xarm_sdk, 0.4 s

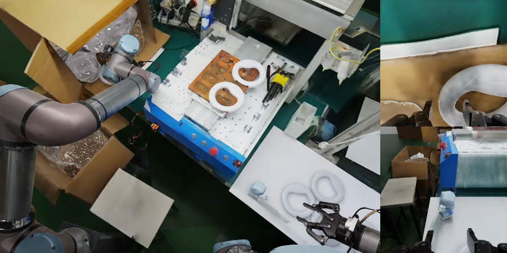R 351 -461 133, 26 74 -62, 94 -34 -1, 49. L 823 451 42, 24 47 -85, -88 47 0, 47. Camera 186 -100 994, 39 11 -91, 28 -96 0
right.set_servo_cartesian([350.9, -461.4, 132.6, -179.5, -51.9, 69.9])
right.set_gripper_position(480)
left.set_servo_cartesian([823.4, 450.7, 41.8, 179.7, 32.1, -118.1])
left.set_gripper_position(454)

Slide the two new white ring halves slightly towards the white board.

right.set_servo_cartesian([350.8, -461.2, 132.5, -179.6, -51.9, 70.0])
right.set_gripper_position(478)
left.set_servo_cartesian([826.0, 453.3, 36.8, 179.9, 32.2, -117.9])
left.set_gripper_position(453)
